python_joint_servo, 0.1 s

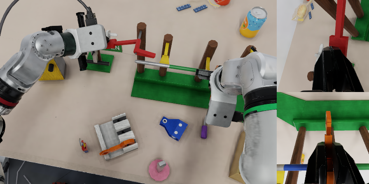R joints -119 -51 115 46 -36 -68 22, 386 -175 156, 38 1 -93, -4 100 0, 9. L joints -74 57 -40 10 -19 28 -44, 432 104 198, 68 -52 -53, -72 -33 -60, 0. Camera 75 -59 662, 45 10 -89, 22 -97 0
right.servo_j([-2.083, -0.890, 2.001, 0.798, -0.629, -1.179, 0.385])
right.gripper.move(0.009)
left.servo_j([-1.290, 0.990, -0.701, 0.175, -0.339, 0.489, -0.775])
left.gripper.move(0.000)

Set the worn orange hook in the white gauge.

right.servo_j([-2.089, -0.878, 2.001, 0.784, -0.574, -1.181, 0.430])
right.gripper.move(0.000)
